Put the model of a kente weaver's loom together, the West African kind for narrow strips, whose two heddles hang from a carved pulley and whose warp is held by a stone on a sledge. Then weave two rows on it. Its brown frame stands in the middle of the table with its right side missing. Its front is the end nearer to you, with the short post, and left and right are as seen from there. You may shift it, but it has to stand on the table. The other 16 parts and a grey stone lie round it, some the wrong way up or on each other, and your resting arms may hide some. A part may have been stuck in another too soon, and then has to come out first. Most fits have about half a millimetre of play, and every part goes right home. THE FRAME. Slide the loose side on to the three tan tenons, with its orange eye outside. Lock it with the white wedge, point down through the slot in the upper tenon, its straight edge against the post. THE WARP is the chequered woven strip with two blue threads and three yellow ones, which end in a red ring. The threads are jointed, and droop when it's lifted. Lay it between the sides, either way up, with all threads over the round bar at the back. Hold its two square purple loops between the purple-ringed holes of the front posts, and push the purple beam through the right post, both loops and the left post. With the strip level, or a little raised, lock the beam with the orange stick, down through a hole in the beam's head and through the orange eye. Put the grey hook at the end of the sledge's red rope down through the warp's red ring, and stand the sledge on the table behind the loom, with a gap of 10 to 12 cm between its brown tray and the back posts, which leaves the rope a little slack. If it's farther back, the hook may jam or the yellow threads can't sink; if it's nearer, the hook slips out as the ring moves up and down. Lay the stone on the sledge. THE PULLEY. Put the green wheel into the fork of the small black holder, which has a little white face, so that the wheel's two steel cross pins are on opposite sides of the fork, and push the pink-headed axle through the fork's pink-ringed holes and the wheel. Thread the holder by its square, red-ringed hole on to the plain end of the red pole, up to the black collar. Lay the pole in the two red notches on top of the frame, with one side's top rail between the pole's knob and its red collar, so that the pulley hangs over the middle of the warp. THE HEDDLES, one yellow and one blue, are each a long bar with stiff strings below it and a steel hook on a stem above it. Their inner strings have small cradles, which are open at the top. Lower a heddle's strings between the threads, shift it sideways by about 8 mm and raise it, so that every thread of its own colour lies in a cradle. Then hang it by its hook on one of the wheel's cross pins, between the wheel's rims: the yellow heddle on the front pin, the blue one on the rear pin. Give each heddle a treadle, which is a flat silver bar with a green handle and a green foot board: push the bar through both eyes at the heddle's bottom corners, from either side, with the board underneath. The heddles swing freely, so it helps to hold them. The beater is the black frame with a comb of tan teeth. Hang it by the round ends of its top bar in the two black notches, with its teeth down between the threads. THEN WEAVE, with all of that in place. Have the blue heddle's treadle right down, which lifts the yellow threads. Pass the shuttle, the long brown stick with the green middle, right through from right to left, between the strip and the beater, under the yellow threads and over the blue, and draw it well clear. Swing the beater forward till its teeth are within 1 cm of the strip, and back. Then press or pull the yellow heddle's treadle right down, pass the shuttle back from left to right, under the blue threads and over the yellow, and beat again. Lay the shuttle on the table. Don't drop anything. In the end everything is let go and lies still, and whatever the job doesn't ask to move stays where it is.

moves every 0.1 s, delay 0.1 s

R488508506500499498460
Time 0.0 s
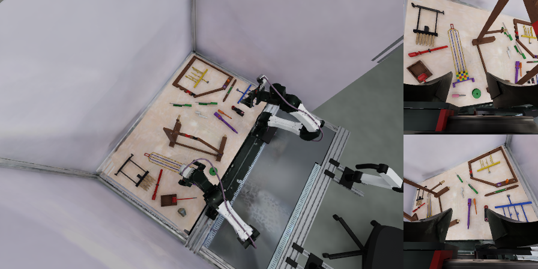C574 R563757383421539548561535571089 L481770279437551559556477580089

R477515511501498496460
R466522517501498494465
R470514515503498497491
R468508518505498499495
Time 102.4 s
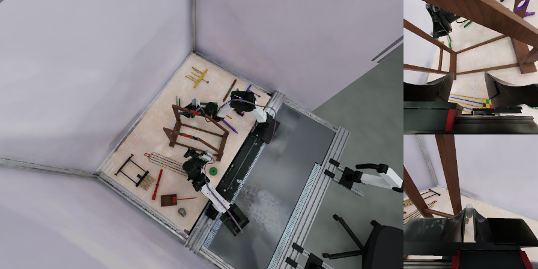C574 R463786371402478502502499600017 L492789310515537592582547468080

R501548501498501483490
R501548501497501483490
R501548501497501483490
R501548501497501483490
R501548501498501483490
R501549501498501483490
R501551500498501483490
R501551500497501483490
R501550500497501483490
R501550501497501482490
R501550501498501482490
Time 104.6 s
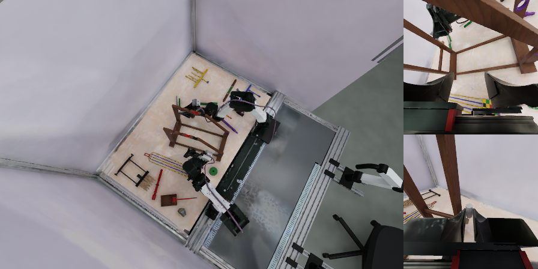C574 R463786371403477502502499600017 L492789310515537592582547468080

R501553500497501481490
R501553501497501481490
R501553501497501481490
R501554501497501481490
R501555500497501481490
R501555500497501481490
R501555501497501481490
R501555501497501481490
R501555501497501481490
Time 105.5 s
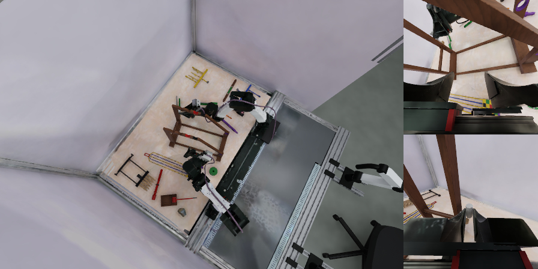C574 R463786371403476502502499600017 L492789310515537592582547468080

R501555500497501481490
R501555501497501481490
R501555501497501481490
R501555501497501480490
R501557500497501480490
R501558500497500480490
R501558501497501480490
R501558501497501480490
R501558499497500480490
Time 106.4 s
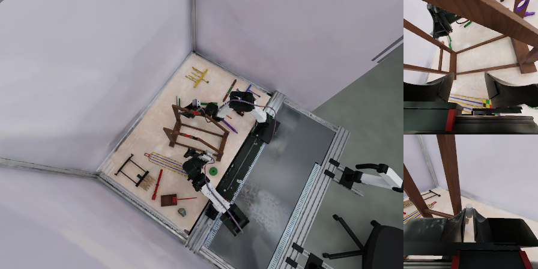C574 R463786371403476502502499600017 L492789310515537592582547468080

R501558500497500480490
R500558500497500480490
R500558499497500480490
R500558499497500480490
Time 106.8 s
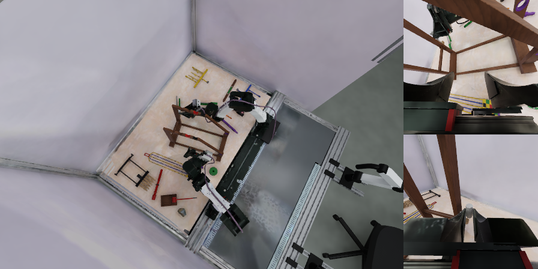C574 R463786371403475502502499600017 L492789310515537592582547468080

R500558499497500480490
R500558499497500479490
R500559499497500479490
R500560499497500479490
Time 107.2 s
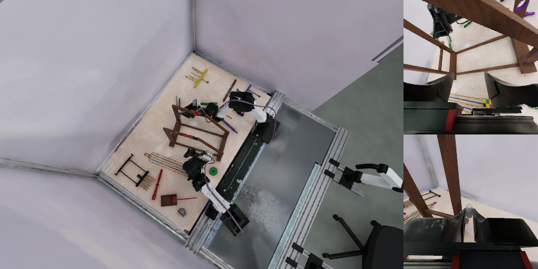C574 R463786371403475502502499600017 L492789310515537592582547468080

R500560499497500479490
R500560499497500479490
R500560499497500479490
R500560499497500479490
R500560499497500479490
R500560499497500479490
R500560499497500479490
R500560499497500479490
R500545500498500484490
R500531500499500489490
R501516500499500494490
R501502499500500500490
R501503499
R500504499
R500504500
R500504500
R500504500
R500504500
R500504500
R500504500
R500503500500500499516
R501501500500500500516
R501501500500500500515
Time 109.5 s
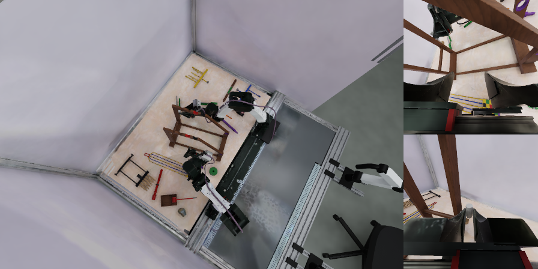C574 R463786371403474502502499600023 L492789310515537592582547468080

R501498500
R501498501
R500498501
R500497500
R500497500
R500498501
R500498501
R500498501
R500498500
R500498501
R500498501
R500497501
R500498501
R500498501
R500498501
R500497501
R500497501
R500498501
R500498500
R500498500
R500498501
R500498501
R500498501
R500498501
R510501502500500498500 L499503496499495497509
R517503503500500495500 L498505493499490495509
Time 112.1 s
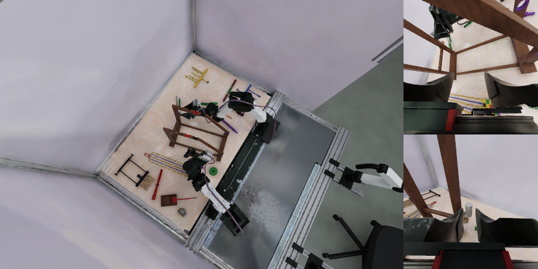C574 R463786371403475502502499600031 L492789310514537592582547468082

R522505502500500493500 L497507491499487494506
R516494503500500496500 L497506492499488494500
R510465507502500505500 L496504494500488495500
R506449509502500509500 L496504495500488495500
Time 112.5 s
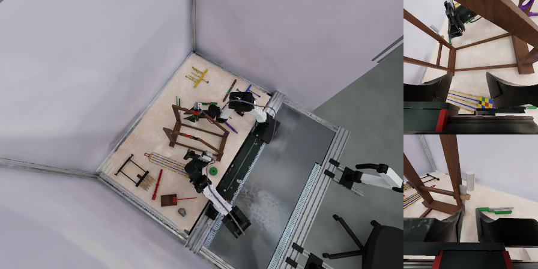C574 R470802370400494501501501600031 L492791307508537592587543475089

R506449509502500509500 L497505494500489495500
R506453509503500509500 L497504495500490496500
R505457507503500508500 L496503495500490496500
R505460507503500507500 L496504496500491496500
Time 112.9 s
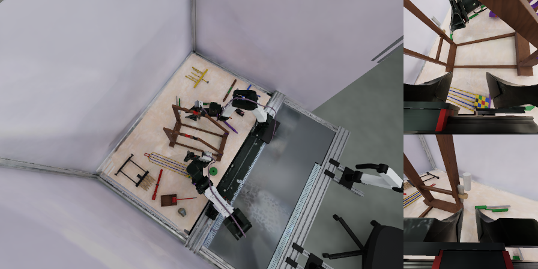C574 R473801372400498500500501600031 L492792306502538593590540482089

R505458508503500508500 L497504495500491496500
R502455507503500510500 L497503497501492497500
R499454506503500512500 L498502498501494498500
R497454504503500512500 L498500499501496499500
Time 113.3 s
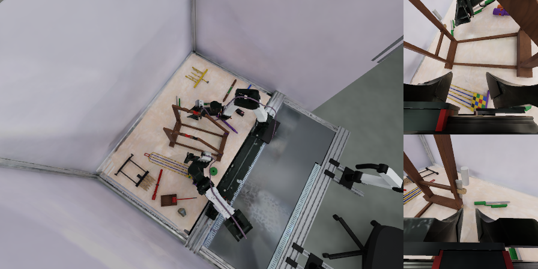C574 R475802373400503499500502600031 L491793304497539592592538487089

R496454503503501513500 L498500500501497499500
R496453504504501513500
R496452504504501514500
R496451504504501514500
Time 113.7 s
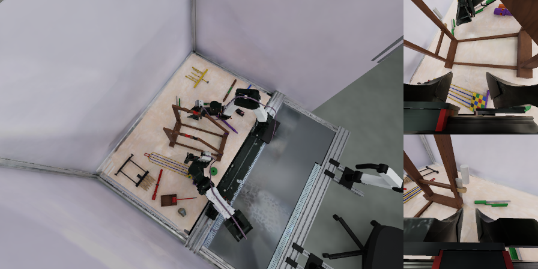C574 R476803373400504499499502600031 L491793304496539592592537488089

R496451504504501514500
R496451504504501514500
R496451504503501514500
R496450504503501515500
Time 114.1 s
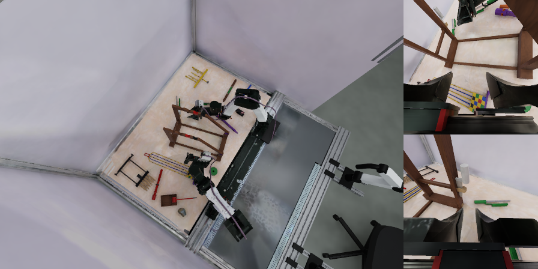C574 R476803373400505499499502600031 L491793304495538592592537490089

R496450504503501515500
R495450504503501515500
R495449504503501515500
R495449504504501515500
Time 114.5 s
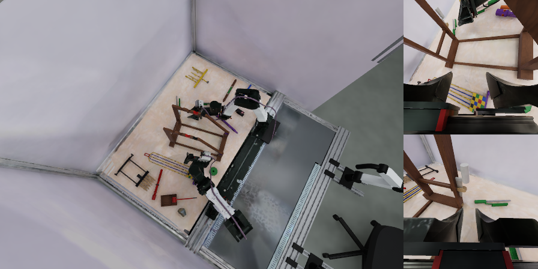C574 R476803373400505499499502600031 L491793304494538592592537491089

R495450504503501515500
R495449504503501515500
R495450504503501515500
R495449504503501515500
R495450504503501515500
R495449504504501515500
R495449504503501515500
R495450504503501515500
R495449504503501515500
R495450504503501515500
R495449504503501515500
R505454512503499507540 L498504494499493497500
R515459519502498500540 L497508489499485494500
R528463524500496494536 L496511485499478491500
R533466523499495491510 L493511483499474489500
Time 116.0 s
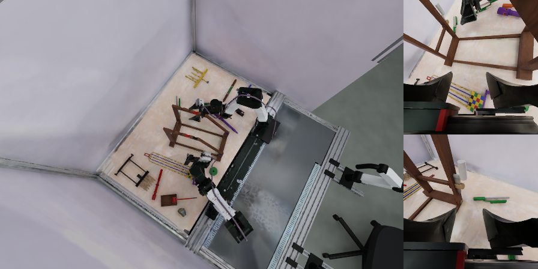C574 R479803376401511498498503600071 L491794303490538592594535495089

R524473511500495494506 L490508487499479491500
R527481504498493492500 L488509486499478491500
R531487501496493491500 L490512485498478490500
R530485501496494493500 L493513486497480490500
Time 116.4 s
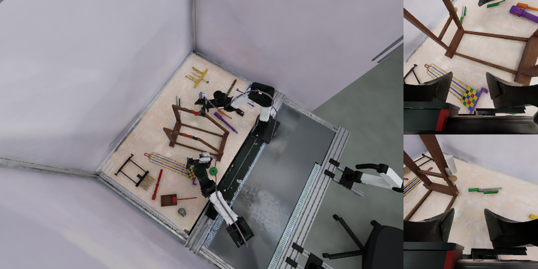C574 R489802382404526494496508600079 L490796299476539589595529513089

R533478503496495495500 L493512485498479490500
R534477500495494495500 L491512484498478490500
R534479497495494495500 L492512484498479491500
R536479495494494495500 L492512484497479491500
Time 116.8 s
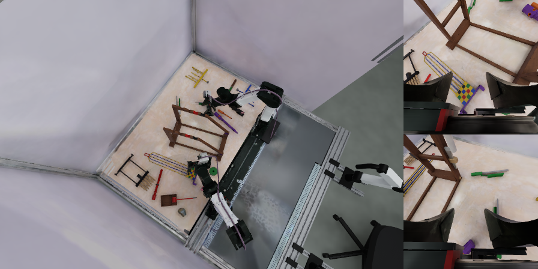C574 R501804382409539488495518598079 L490798296465542583593521529089

R538480491493494495500 L492512483497479491500
R538482489492494495500 L492513483497479491500
R539481487491494496500 L492512482498478491500
R539481485490495497500 L492511482498478491500
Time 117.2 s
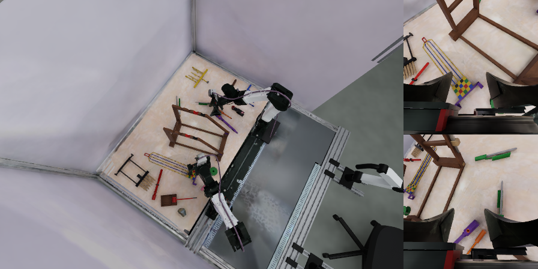C574 R514803381414548481495530595079 L489801293455547576589515543089

R540482483489495497500 L493511482498478491500
R539480481488495498500 L493511482498478492500
R538479479488495498500 L493510483498478492500
R537479477488495499500 L492508483498478492500
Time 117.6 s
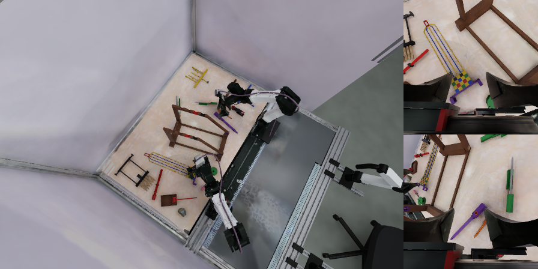C574 R528802376420553473498543590079 L488804289447551567581509558089

R537479474487496499500 L491507483499477492500
R537479472486497500500 L491506484499477492500
R535479473486497500500 L491503486499478493500
R534478471485498501500 L491501487500477494500
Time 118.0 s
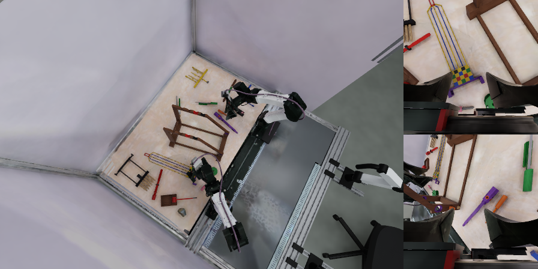C574 R540800370423553465501557582079 L488809284440558556570504571089

R533477469483498501500 L491499487500477494500
R530479470484498502500 L492499488500478494500
R529477468484499503500 L491499486500478494500
R526477469484499503500 L492500487499478494500
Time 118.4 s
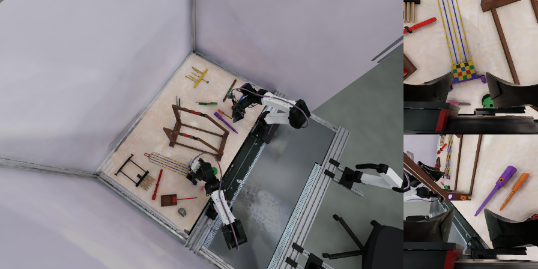C574 R550797362425550457506570571079 L487811281436563544557500582089

R523477471485499504500 L492500487499479495500
R515480478489499505500 L492498489499483497500
R512482481491499505500 L492495492499488499500
R509483483493499506500 L493494494500492501500
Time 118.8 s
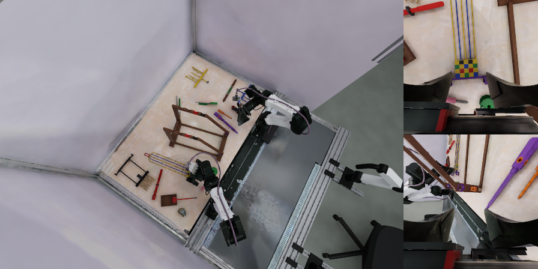C574 R558793355425545451510580560079 L487814278435568533544498590089

R508482486494500506500 L493491497500494502500
R506484488495500507500 L493491498500495503500
R505485490496500507500 L493491498500495503500
R504486491497500507500 L493491499499496503500
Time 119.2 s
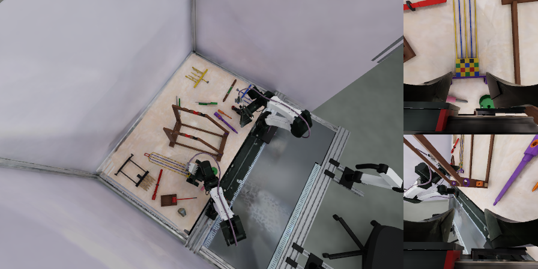C574 R561791351425542449511584553079 L487814277435569532542498591089

R503486492498500507500 L492491498499496502500
R503487492498500507500 L493491498499496502500
R502487493498500507500 L493491499499496502500
R500489496499499507500 L493491500500497502500
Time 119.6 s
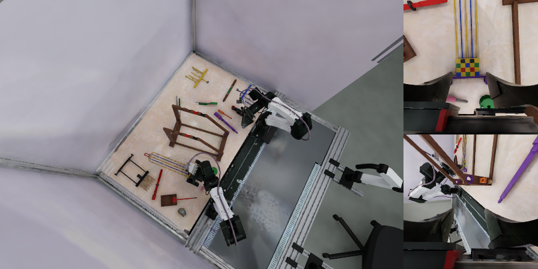C574 R563790348424540448512587548079 L487814277434569531541498591089

R499490498501499507500 L493491500500497503500
R498490500502499507500 L493491500500497503500
R497491501503499508500 L493491500500497503500
R496491501504499508500 L493491499500497503500
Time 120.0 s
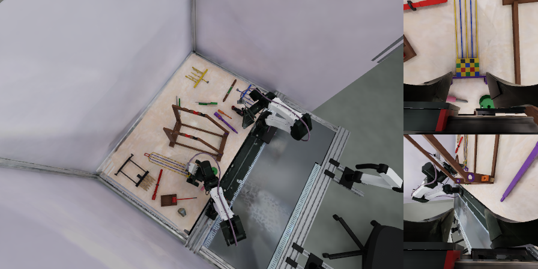C574 R564789347424539447513588546079 L487814277434569531541498591089

R496490501504499508500 L493491499500497503500
R496491502504499508500 L494491500500497502500
R496491502503499508500 L494492500499497502500
R496491501503499508500 L494492500499497502500
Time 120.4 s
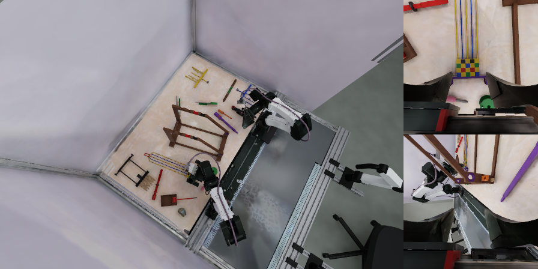C574 R564789347424538447512588546079 L487813277434568531541498591089

R496491502504499508500 L494493499499497502500
R496491502503499507500 L495495498499497502500
R496491502504499507500 L496496498499497501500
R496491502503500507500 L496496498499497501500
R496491502504500507500 L496496498499498501500
R496491502504499507500 L496496498
R496491502503499507500 L496496498
R496491502503500507500 L496496498499498501500
R496491502504500508500 L496496498
R496491502504500507500 L496496499
R495491502503499507500 L496495499
R495491502503499507500 L496495499
R495491502503499507500 L496495499
R495491502504500508500 L496496499
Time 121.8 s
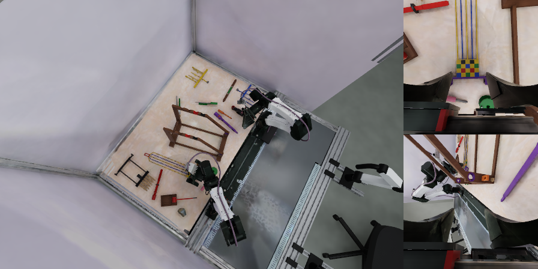C574 R564789347424538447512588546079 L486813277434568531540498591089

R495491502504500508500 L496496499
R495491503504500507500 L496496499
R495491503503500507500 L497497498
R495491503503499507500 L497498498
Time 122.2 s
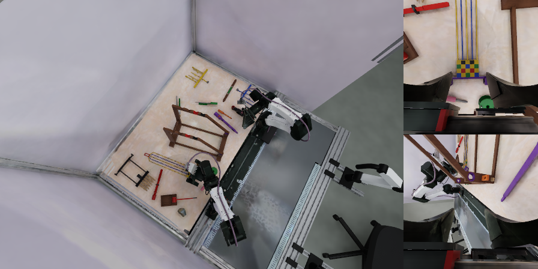C574 R564789347424538447512588546079 L486812277433568531540498592089

R495491503504499508500 L497498499
R495491502504499508500 L497497499
R495491502504499508500 L494506500
R495491502504499508500 L492512501
R495491503504499508500 L490517502500498502500
R495491503504499508500 L493516501
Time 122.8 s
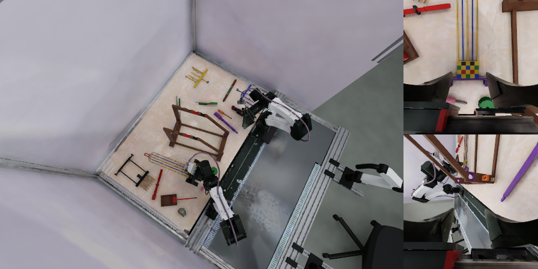C574 R564789347424538447512588546079 L485813278432567530538497592089

R496492503504499507500 L495516500
R496492503505499507500 L495511501
R496492503505499507500 L495511502
R496492503504500507500 L496514500
